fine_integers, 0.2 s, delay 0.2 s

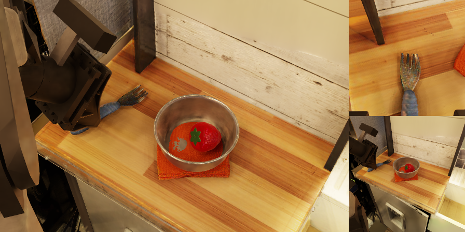R 260 184 16, 62 -20 -76, -27 -96 3, 21. Camera -26 -159 605, 49 33 -81, 55 -83 0
25975,18449,1629,28054,-3754,10352,2073

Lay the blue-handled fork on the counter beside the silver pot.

27145,14277,9629,28532,-2563,10659,28
